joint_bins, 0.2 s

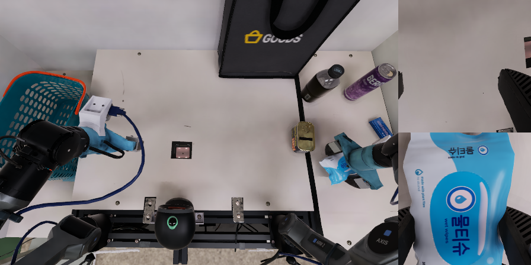R joints -43 87 -50 -3 54 24, 187 -467 193, 2 -8 -100, -89 -46 2, 76. L joints -24 71 -56 4 65 -13, 244 205 281, 27 -4 -96, -17 -98 0, 96. Camera 107 -24 835, 28 0 -96, 1 -100 0

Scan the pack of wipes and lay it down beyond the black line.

128 130 131 128 123 128 93 128 128 128 128 128 128 255
